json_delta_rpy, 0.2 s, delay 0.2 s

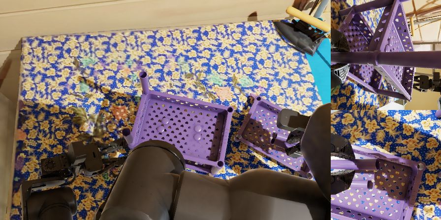R 301 -132 77, -1 12 -99, 100 -2 -1, 18. L 170 323 108, 52 -78 -34, -83 -56 0, 18. Camera -23 197 1030, 34 7 -94, 24 -97 1

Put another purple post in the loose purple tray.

{"right": {"position": {"x": 0.1, "y": -0.4, "z": -0.3}, "rotation": {"roll": 0.1, "pitch": 0.1, "yaw": 0.1}, "grip": 0.00}, "left": {"grip": 0.00}}
